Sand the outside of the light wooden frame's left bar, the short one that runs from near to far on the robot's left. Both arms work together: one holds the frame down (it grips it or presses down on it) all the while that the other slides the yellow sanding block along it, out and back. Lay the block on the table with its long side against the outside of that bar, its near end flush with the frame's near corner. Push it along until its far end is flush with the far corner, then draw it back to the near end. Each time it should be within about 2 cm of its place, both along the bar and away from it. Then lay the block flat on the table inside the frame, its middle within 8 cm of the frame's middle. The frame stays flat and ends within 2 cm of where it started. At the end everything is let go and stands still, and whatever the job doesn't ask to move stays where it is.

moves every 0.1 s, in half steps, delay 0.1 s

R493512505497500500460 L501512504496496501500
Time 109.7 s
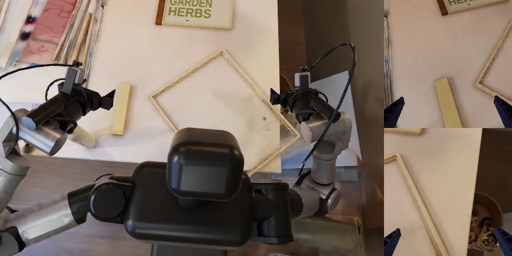C573 R587727359488559580599501514104e603727261 L424697348528559576594502465104e377668240

R489522508492502499460 L500522507491492501500
R478540513486502498460 L502540510483486504500
R472550519483502497460e510480525 L503550515479480505500
R469552519483502497460e512476524 L506552513479482505500
R477542516486502498460 L504544512481486504500e495492567
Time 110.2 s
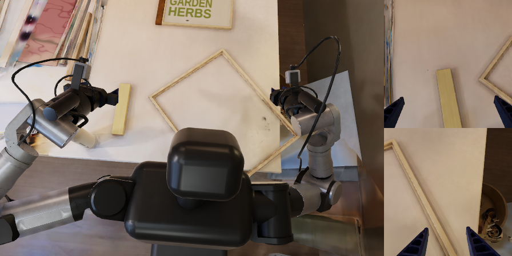C573 R582736362490567573599501512035e604725265 L424705351517568571597500477104e376663249

R479534512489500498473 L502534510485490503500e496500557
R490518507493500497490 L503516508494494502500
R491516504494500499500e508484509 L501514504496494501500
R492516506494502499500e510482508 L499516506493494500500
R492518506494502499500 L501518504491494501500
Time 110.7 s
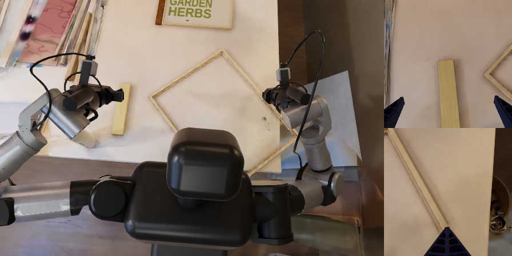C573 R578742364492573568599500511000e605722269 L425712353511575565599499485104e376661260

R493514507494500499500 L499514506494494502500
R495510506 L500512503496496501500
R493508505 L500510503496496501500
R495510503497502500500e508488504 L500512503496496501500
R495510503e509484506 L500510503497496502500
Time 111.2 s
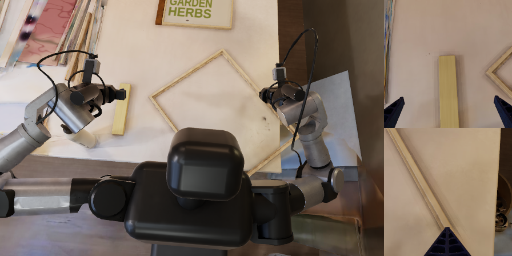C573 R576745365493575565599500511000e605721272 L425715354507578562599499489104e376660265

R496508505497500500500 L497510502496496501500
R497506502 L498506501
L498504501
hold
hold
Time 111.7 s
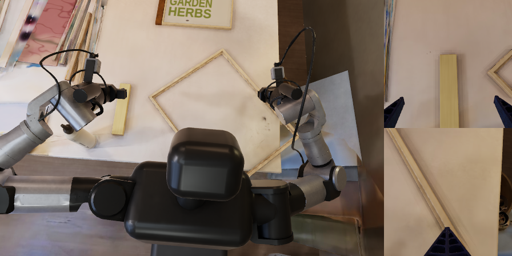C573 R576747366493576564599500511000e605719273 L425716354506579561600500491104e376660267

Le500500503
L500504500e500500503
Le500502503
L501504502e500504503
L501506502499498498500e498506504
L503510500e498506504
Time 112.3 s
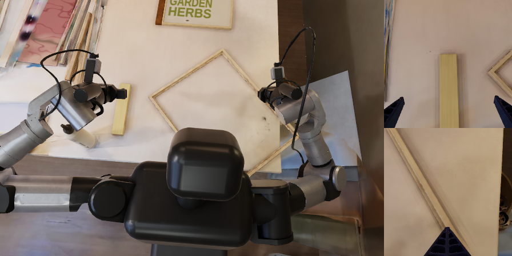C573 R576747366493576564599500511000e605719273 L425717355506580560600499491104e376660267

L503510500498500497500e498508504
L504512502497500495500e497510502
L505512504e498510504
L507514503499500496500e496510505
L508514501498500494500e496512505
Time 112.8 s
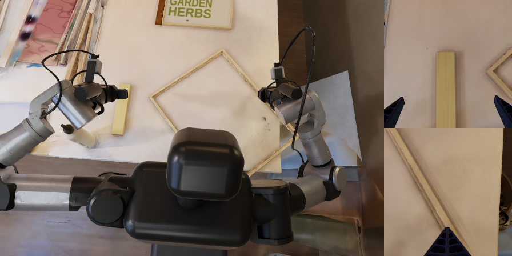C573 R576747366493576564599500511000e605719273 L426720355507581558600497492104e376662269

L508516501497500495500e497512507
L508516504497500495500e499510508
L509518503e500510510
L509518503498502497500e498512511
L513520501495504496500e499510513
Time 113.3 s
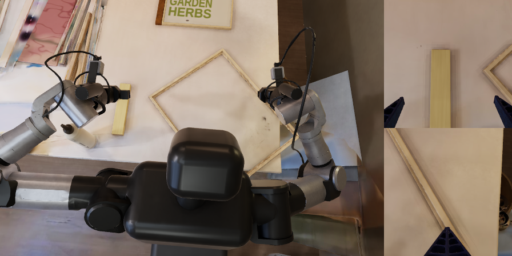C573 R576747366493576564599500511000e605719273 L428725355511582556599492492104e375665271

L511520502e499508513
L511520502496502498500e500508514
L513522501496502498500e500508514
L512520504496502498500e501506516
L511520502e503504515
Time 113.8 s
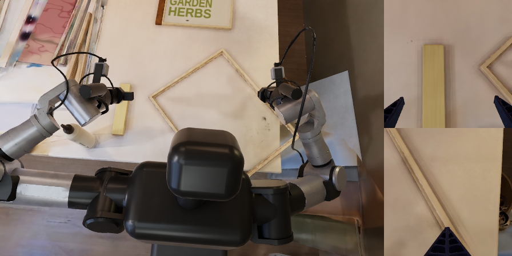C573 R576747366493576564599500511000e605719273 L430730356514584553599490491104e375667274

L509520503497502500500e503504515
L510522500496504501500e504502517
L508520501496502501500e504500517
L506520501496502501500e503500515
L504518502497502502500e505500514
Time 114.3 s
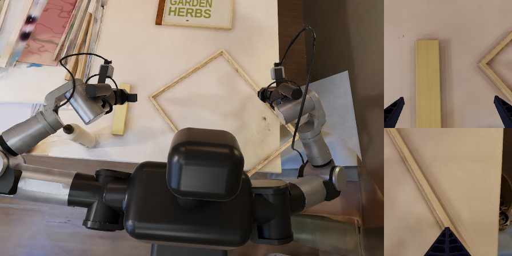C573 R576747366493576564599500511000e605719273 L433735356515586550599489489104e376668277

L501518502e505498514
L500516503498502504500e505496511
L497518500496502505500e505496514
L497514502e505494511
L494514502498500504500e504494509
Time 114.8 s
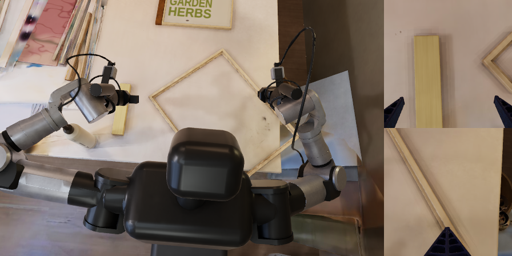C573 R576747366493576564599500511000e605719273 L433740356513587547599491488104e377667281

L491514501496500505500e504494509
L491512501e506494508
L491512501498500504500e505492507
L490510502499498506500e505492507
L490508502e503494505
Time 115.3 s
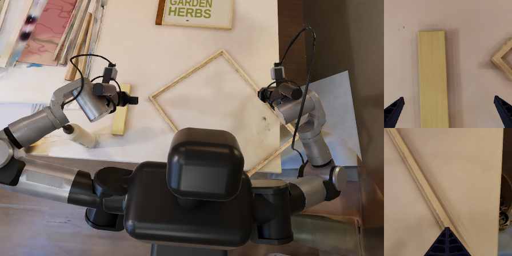C573 R576747366493576564599500511000e605719273 L430744356510589544599495489104e378666282

L488508501500500503500e502494503
L487508502499500506500e502494503
L488506504e503494505
L491506501500498503500e502494503
L490506500e502494503
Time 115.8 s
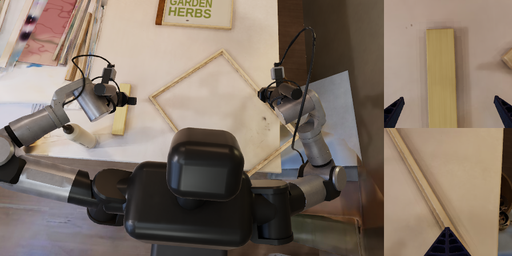C573 R576747366493576564599500511000e605719273 L428746356507590544599498489104e379665283

L491504501500498503500e501496502
L491502501e502496503
L494502502e501496502
L496502501e501498502
Le501498502
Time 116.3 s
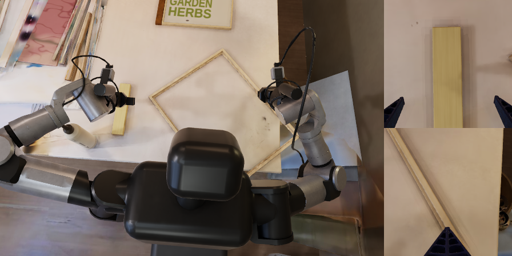C573 R576747366493576564599500511000e605719273 L426747356505590544600499491104e379664283

Le502500503
hold
hold
hold
hold
R500506503 L499508496506500501469
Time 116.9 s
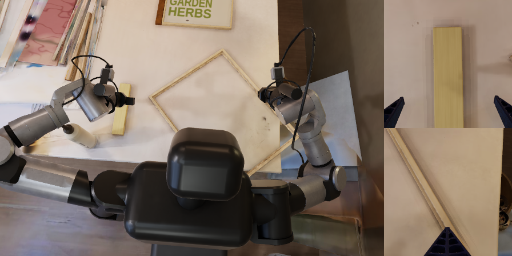C573 R576747366493576564599500511000e605720272 L425747356505590544600499491104e379663282

R498512504 L499516491513500501469
R498524504 L499534481519500499480
R498530504 L500542478523500498500
R498522501 L503534476513502498500
R500516500 L503530481510502498500
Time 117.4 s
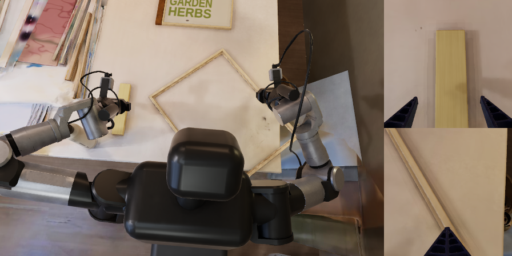C573 R575751367493576564599500510000e604721272 L425752355505581558600501491073e378663278

R501516502 L500524493513500498500
R500520500 L500530486510500498500
R500516500 L500524490509500499500
R500510500 L502520489504500499500
R500506500 L503514493
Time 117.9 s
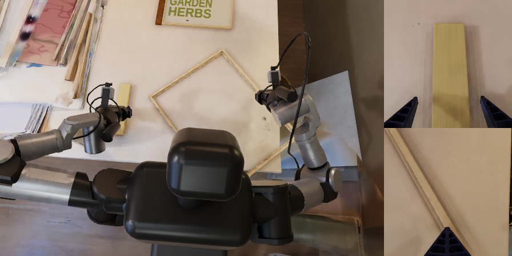C573 R575755367493576564599500510000e604723270 L425757354506574567600500491073e377665277

R500508500 L502514496
R500510500 L500514497
R500508500 L499514498502500499500
R500508500 L499512498
R500506500 L499512496
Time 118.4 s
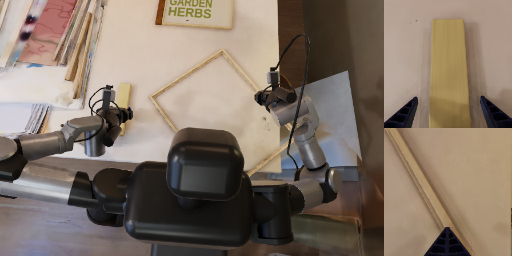C573 R575757367493576564599500510000e603724270 L425760353506573568600500491073e377666278

L500506497
hold
hold
hold
L500502500500500500460
L500502500500500500460
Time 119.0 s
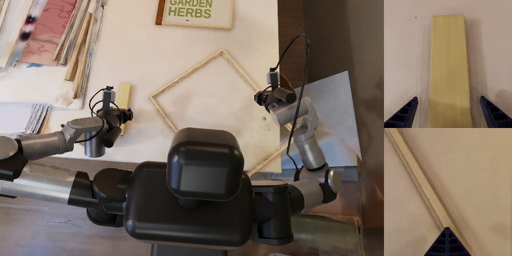C573 R575757367493576564599500511000e603724270 L425761353506573568600500491066e377667279

L500500500500498500460
L500500500500498500460
L500500500500500500460
L500500500500500500460
hold
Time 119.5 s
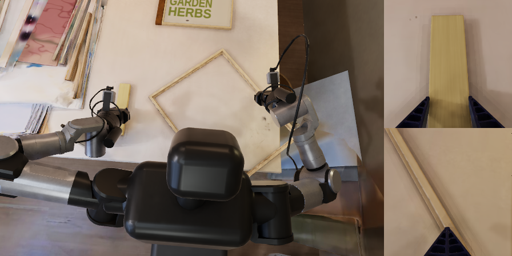C573 R575757367493576564599500511000e603724269 L425761353506573568600500491046e377667279

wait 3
R503504500
R504510502
R503516500
R500518500
R500510500
R500506500
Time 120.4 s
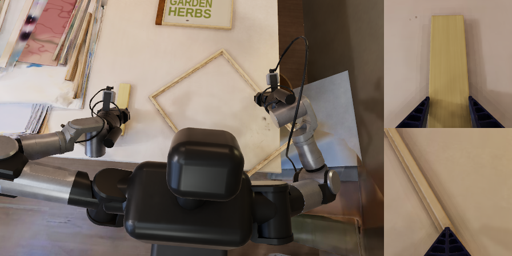C573 R576760367493576564599500511000e603725269 L425761353506573568600500491046e377667279

R500506500
R500508500
R500508500
R500506500
R500508497
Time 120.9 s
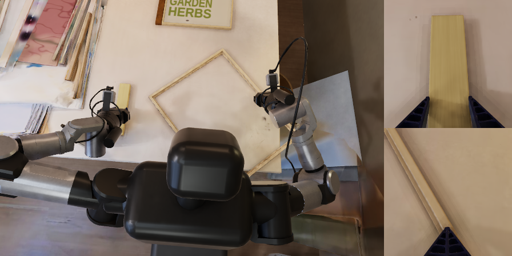C573 R576761367493576565599500511000e603726268 L425761353506573568600500491046e377667279

R500510497
R499510496e502494506
R499510496e503494508
R500510493
R500510493
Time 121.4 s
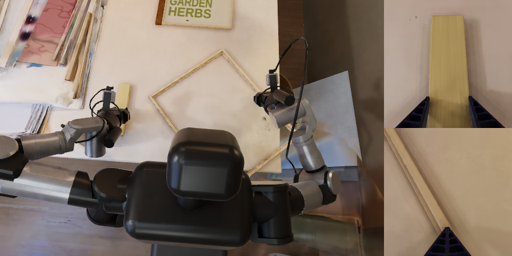C573 R576761368493575566599500511000e603725268 L425761353506573568600500491046e377667279

R500510493e499498508
R500510493 L506486505
R500510493 L512470511
R500512493 L533460530503510500490
R500512493 L547458543503518500490
R500512493 L537468535503514498490
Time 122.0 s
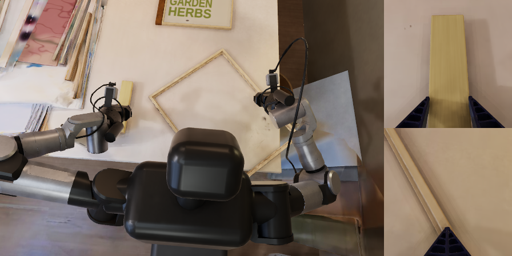C573 R576761368493575566599500511000e603725268 L429757356508574566599500488046e377666280

R500510493 L537482540504518499490
R500510493 L548498545503528500490
R500510493 L540496540502522499490
R500510493 L537496540502520499490
R500510493 L550498548502528499490
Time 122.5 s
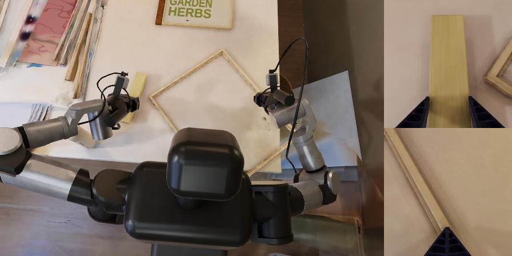C573 R576761368493575566599500511000e603725268 L438755363519574565596500471046e379668286

R500510493 L540496540502520499490
R500510493 L536496541503520500490
R500510493 L548500545502528499490
R500510493 L539496539503520498490
R500512493 L534496542503520500490
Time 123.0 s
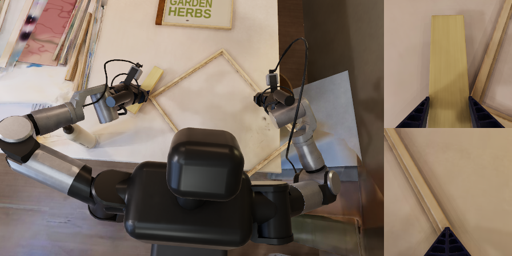C573 R576761368493575566599500511000e603725268 L451755374535574558586500449046e383672296

R500512493 L548500545500528500490
R500512493 L539494541503520498490
R500512493 L533496540503518498490
R500512493 L539500539502522499490
R500512493 L537496543503520500490
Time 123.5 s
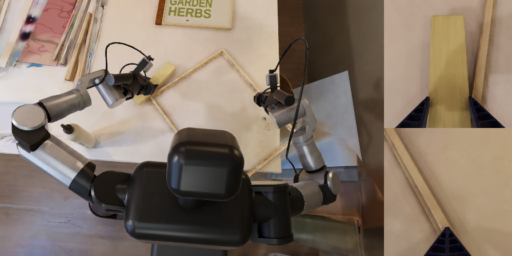C573 R576761368493575566599500511000e603725268 L461757382547574549573499432046e389674304

R500512493 L518494529503510500490
R500512493 L516494523502508499490
R500512493 L519496521502510499490
R500512493 L519496521502508499490
R500512493 L513498518502508499490
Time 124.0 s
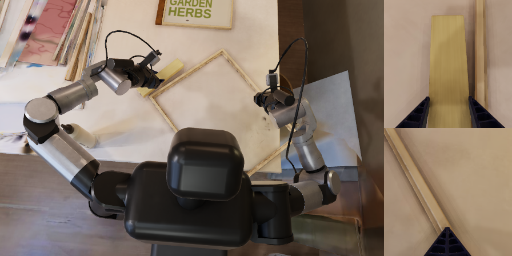C573 R576761368493575566599500511000e603725268 L468757387552574544564500423046e394677310

R500512493 L511498516502506499490
R500510493 L509498513500504500490
R500510493 L510496510
R500510493 L508496511502504499490
R500510493 L508496511
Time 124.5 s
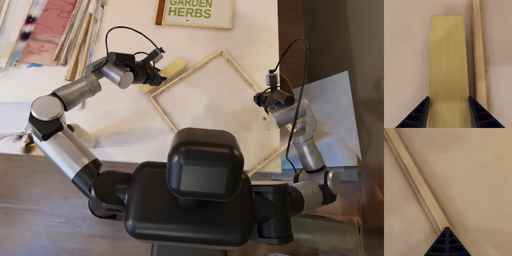C573 R576761368493575566599500511000e603725268 L470757390554574541560500420046e397679313

R500510493 L508496511502504499490
R500510493 L506496508
R500510493 L502496506
R500510493 L500498503
R500510493 L501496502
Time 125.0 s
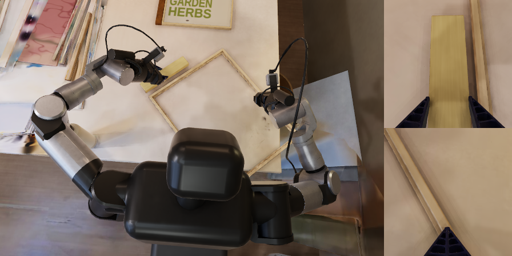C573 R576761368493575566599500511000e603725268 L471757391555573539558500419046e398681314

R500510493 L501496502
R500510493 L502496503
R500510493 L501496504
R500510493 L500498503
R500510493
R500510493
R500510493
R500510493 L504506495
R500510493 L509512489
R500510493 L509516484
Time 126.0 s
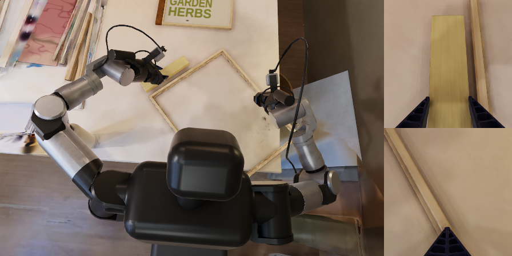C573 R576761368493575566599500511000e603725268 L472757392555573540558500419046e398681314

R500510493 L509516484
R500510493 L508514490
R500510493 L504512492
R500510493 L502508496
R500510493 L500510497
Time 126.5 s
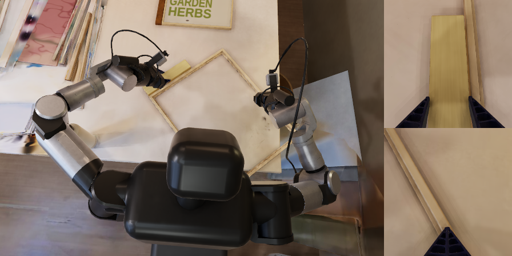C573 R576761368493575566599500511000e603725268 L474760389555573540558500419046e398681314

R500510493 L500508497
R500510493 L499504498
R500510493 L500498500
R500510493 L500494500
R500510493 L509494506
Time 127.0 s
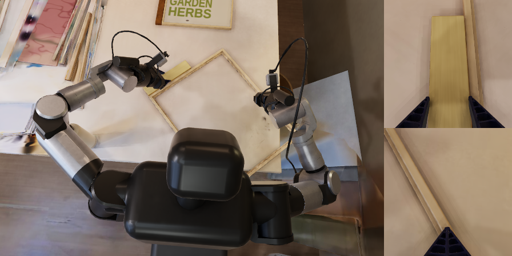C573 R576761368493575566599500511000e603725268 L474761388555573540558500419046e399682314

R500510493 L518496512
R500510493 L533498523
R500510493 L540498533
R500510493 L551496538
R500510493 L556496542
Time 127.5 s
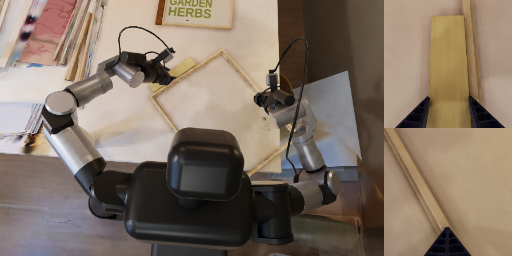C573 R576761368493575566599500511000e603725268 L480761392555573540558500419046e403683318

R500510493 L557496543
R500512493 L555496544
R500510493 L555496544
R500512493 L555496544
R500512493 L550494541
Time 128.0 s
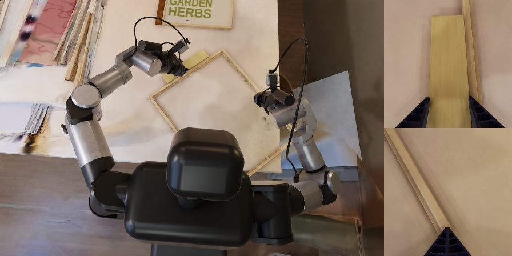C573 R576761368493575566599500511000e603725268 L496761403555573539558500418046e421688326

R500512493 L541496535
R500512493 L530496525
R500512493 L524496520
R500512493 L521496520
R500514493 L521496517
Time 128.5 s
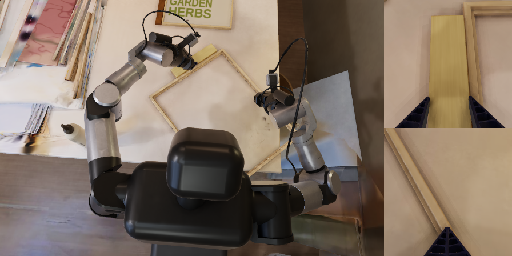C573 R576761368493575566599500511000e603725268 L504761410555573540558500419046e434692328

R500514493 L514496512
R500514493 L511496509
R500512493 L510498510
R500512493 L510498508
R500512493 L508496509
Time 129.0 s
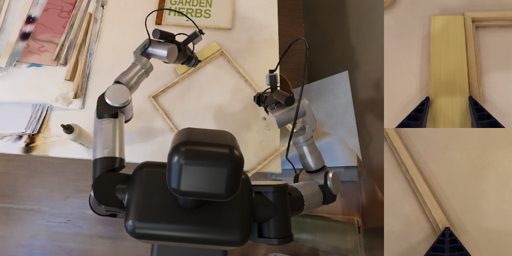C573 R576761368493575566599500511000e603725268 L508761413555573540558500419046e442694328

R500514493 L506496505
R500514493 L504500502
R500512493 L500506500
R500512493 L502506499
R500512493
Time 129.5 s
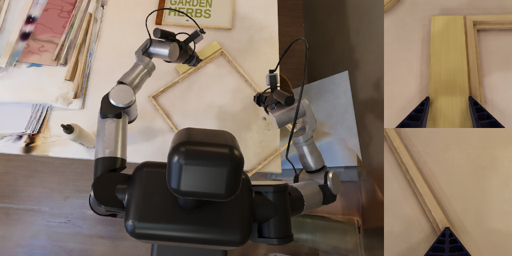C573 R576761368493575566599500511000e603725268 L509761414555573540558500419046e445694328

R500512493
R500512493
R500512493
R500512493
R500510493
R500510493
R500510493
R500512493 L491502494
R500512493 L484502487
R500514493 L464502476
R500514493 L456502468
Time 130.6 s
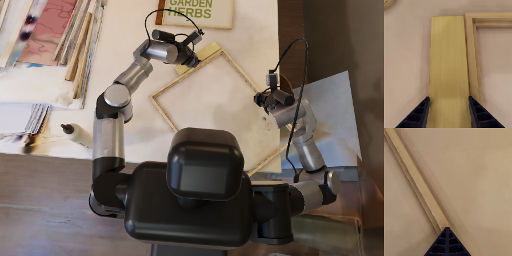C573 R576761368493575566599500511000e603725268 L507761412556573540559500419046e439693328

R500514493 L447502462
R500514493 L445502456
R500514493 L463502472
R500514493 L464502469
R500512493 L451500461
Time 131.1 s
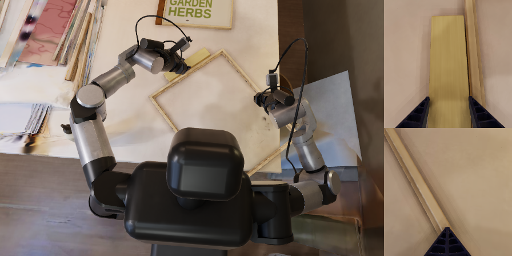C573 R576761368493575566599500511000e603725268 L496761404556573540558500419046e421689326

R500512493 L457502474
R500514493 L463502472
R500514493 L454500466
R500514493 L457502474
R500514493 L470502477
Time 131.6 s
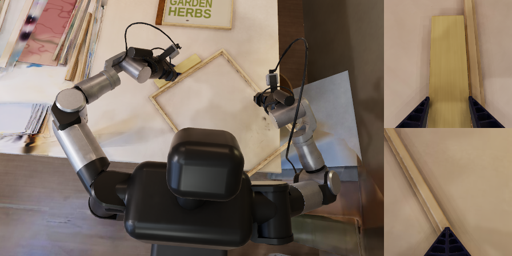C573 R576761368493575566599500511000e603725268 L485761397556573540558500419046e408686321

R500512493 L468500476
R500512493 L465502478
R500512493 L473502482
R500512493 L482502488
R500512493 L483500490
